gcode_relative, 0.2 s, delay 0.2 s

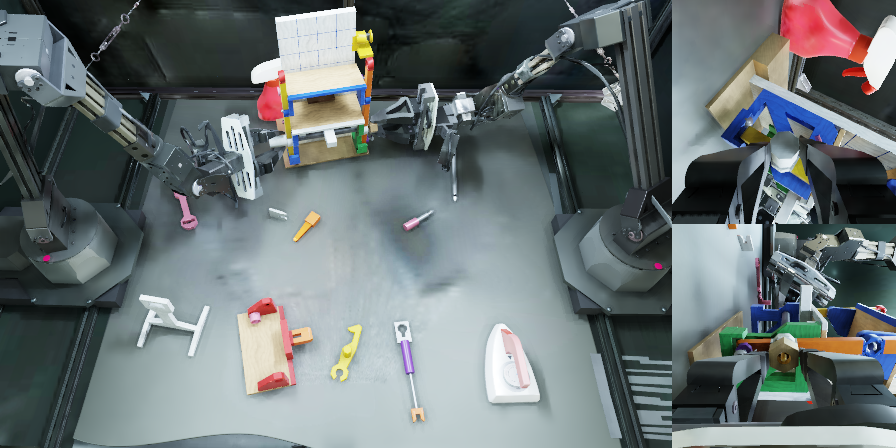R 265 -55 84, -23 97 -2, -2 1 100, 24. L 220 128 84, 76 -54 -35, 49 12 87, 19. Camera -428 0 810, 54 2 -84, 2 -100 -1

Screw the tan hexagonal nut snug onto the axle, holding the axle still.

T1 G91 G1 X0.3 Y-1.0 Z-1.2 A-1.4 B4.7 C0.0 S0.0
T2 G91 G1 X0.0 Y0.0 Z0.0 A0.0 B0.0 C0.0 S0.0
